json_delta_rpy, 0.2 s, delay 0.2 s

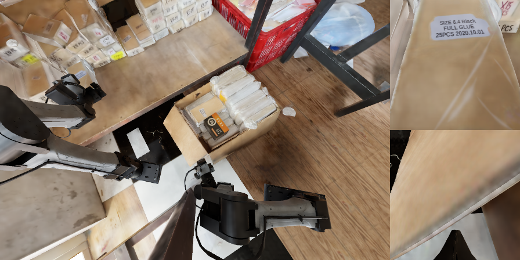R 96 72 75, 76 54 -35, 58 -81 1, 0. L 315 634 287, 68 58 -44, 65 -76 0, 94. Camera 68 25 777, 25 13 -96, 17 -98 -9

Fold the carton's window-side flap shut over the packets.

{"right": {"position": {"x": -0.9, "y": 1.8, "z": 19.8}, "rotation": {"roll": 1.0, "pitch": -1.4, "yaw": 0.4}}, "left": {"position": {"x": 0.6, "y": 5.2, "z": -11.4}, "rotation": {"roll": -0.8, "pitch": 0.7, "yaw": -0.6}, "grip": 0.54}}
